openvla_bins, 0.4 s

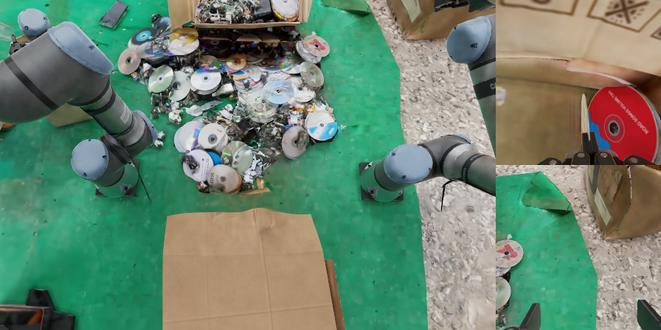R 548 -421 852, 3 -19 98, 100 3 -2, 88. L -706 -340 1175, -34 20 92, -33 -94 8, 3. Camera 1125, -1 -30 -95

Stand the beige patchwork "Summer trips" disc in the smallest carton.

128 128 128 128 128 128 255 126 122 129 128 128 129 64
